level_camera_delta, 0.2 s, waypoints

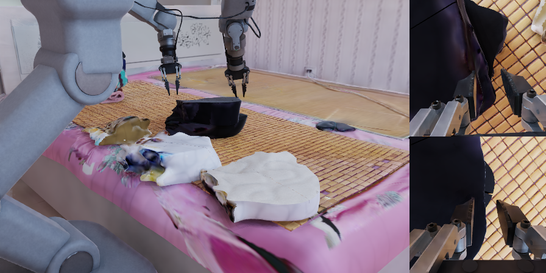R 135 341 1521, 15 93 34, 99 -16 -1, 27. L -127 350 1602, 12 94 -32, -99 9 -11, 27. Camera 497, 0 32 95, 100 0 0

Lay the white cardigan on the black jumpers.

R488464481501507502501 L500467495500491500501
